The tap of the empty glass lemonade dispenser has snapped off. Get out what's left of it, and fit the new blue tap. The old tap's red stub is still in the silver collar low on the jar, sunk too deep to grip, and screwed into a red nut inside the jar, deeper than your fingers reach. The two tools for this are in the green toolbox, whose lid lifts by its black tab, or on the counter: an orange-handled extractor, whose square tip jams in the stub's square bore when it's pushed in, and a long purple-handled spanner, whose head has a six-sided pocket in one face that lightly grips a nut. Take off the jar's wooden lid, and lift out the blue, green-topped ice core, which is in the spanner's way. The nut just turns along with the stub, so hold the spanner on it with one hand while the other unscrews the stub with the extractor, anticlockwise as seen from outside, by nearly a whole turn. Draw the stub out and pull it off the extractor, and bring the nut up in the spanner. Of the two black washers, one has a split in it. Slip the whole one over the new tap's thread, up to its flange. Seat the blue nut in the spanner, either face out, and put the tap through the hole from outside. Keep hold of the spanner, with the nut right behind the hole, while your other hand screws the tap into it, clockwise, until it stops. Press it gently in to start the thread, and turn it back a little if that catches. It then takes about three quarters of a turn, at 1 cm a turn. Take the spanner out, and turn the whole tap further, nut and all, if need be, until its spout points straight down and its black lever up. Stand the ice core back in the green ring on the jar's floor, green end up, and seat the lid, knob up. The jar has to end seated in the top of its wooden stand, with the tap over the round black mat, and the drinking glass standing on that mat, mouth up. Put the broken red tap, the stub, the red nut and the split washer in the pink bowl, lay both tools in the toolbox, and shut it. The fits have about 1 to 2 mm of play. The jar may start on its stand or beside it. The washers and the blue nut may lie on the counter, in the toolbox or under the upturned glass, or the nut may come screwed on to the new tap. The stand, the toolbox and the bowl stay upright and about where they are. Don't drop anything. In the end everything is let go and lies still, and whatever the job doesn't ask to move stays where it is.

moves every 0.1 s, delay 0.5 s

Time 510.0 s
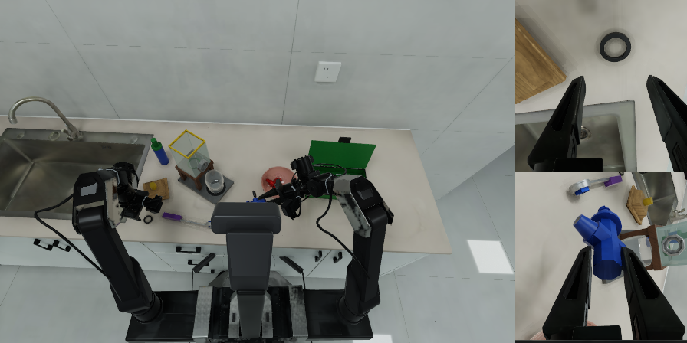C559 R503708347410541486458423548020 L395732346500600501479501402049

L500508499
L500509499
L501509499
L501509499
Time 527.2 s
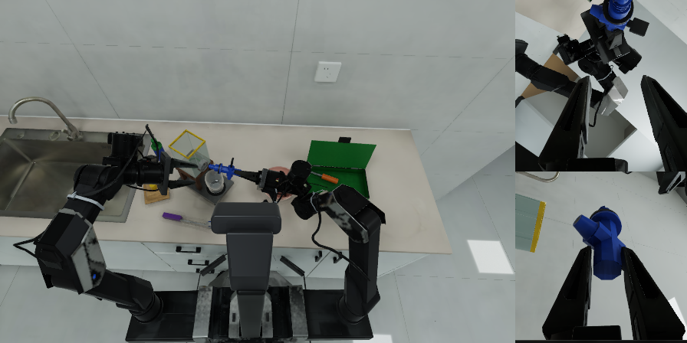C559 R483673355402486517506409460020 L458657344583548528520427566040

R492524506507507495490 L480537502490494508500
R494516502504504497490 L486525501493496505500
R494516503504504496490 L486524501494497505500
R493518505506505495490 L483529502493496507500
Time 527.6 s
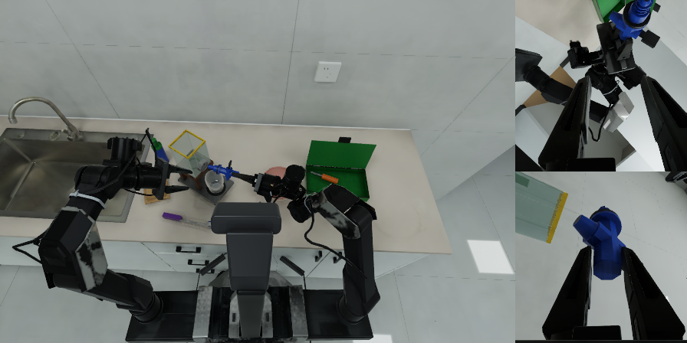C559 R481680358404489526497413451020 L451666344576558530522435573040

R492520507508506495490 L480535502491495508500
R493516503504504496490 L487524501493497505500
R493515504504504496490 L486524501493498504500
R493515505507505495490 L483529501492498506500
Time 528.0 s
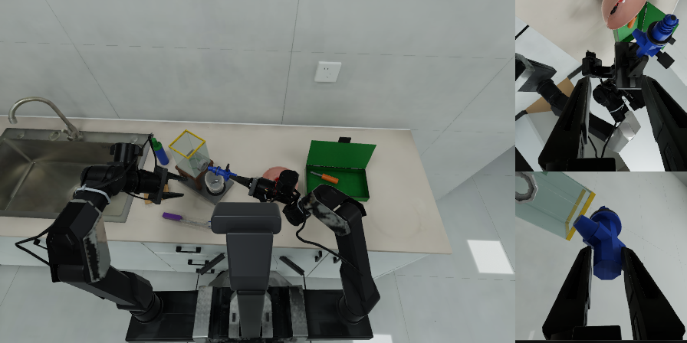C559 R478689361406493534486418444020 L445678345568568528523445580040

R492518507508506494490 L479536501490496507500
R493516503504504496490 L487524501493497505500
R494514503504503496490 L487523501493498504500
R493515505506504494490 L483528502492498505500
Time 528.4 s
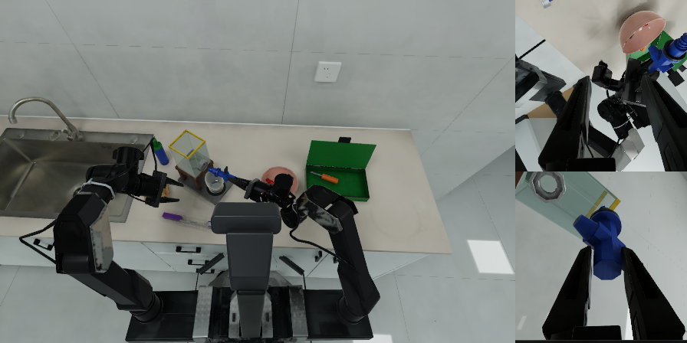C559 R477695364409496540477424440020 L439688346561576524524454585040

R493517507507506494490 L479535502490498507500
R494512503504503496490 L486525501493498504500
R493512502503502497490 L487523501494498503500
R493510504504503497490 L483527502492499505500
